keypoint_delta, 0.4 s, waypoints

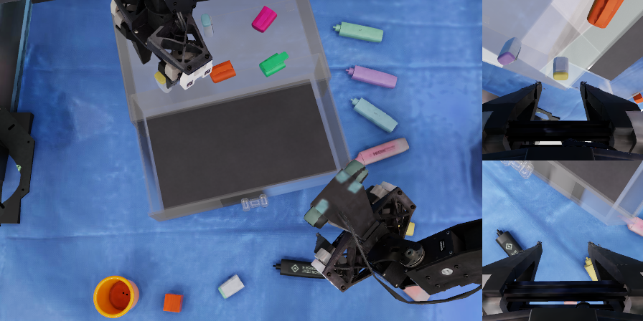R 120 714 78, -31 88 35, 68 -6 74, 58. L -138 631 289, -21 96 -17, 67 1 -74, 48. Camera 782, -3 97 24, 100 3 0

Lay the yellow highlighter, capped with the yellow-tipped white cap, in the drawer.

R596517528505502443444506465 L500500500497500503503500497
